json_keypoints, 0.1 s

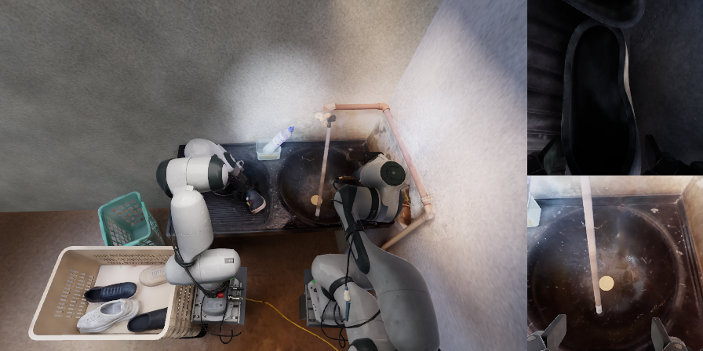R 348 -302 261, 46 0 -89, 0 -100 0, 89. L 429 112 -82, -39 -56 -73, 61 -75 24, 87. Camera -184 33 1157, 52 2 -85, 3 -100 0
{"right": {"points": [292.8, -301.7, 367.6, 347.7, -247.4, 260.8, 347.5, -356.3, 260.9]}, "left": {"points": [476.6, 179.0, 5.6, 462.0, 71.9, -68.9, 396.7, 151.9, -95.0]}}

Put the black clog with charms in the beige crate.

{"right": {"points": [292.8, -301.7, 367.6, 347.7, -247.3, 260.8, 347.5, -356.4, 260.9]}, "left": {"points": [475.4, 181.6, 8.4, 461.8, 73.5, -65.2, 396.2, 154.0, -92.9]}}
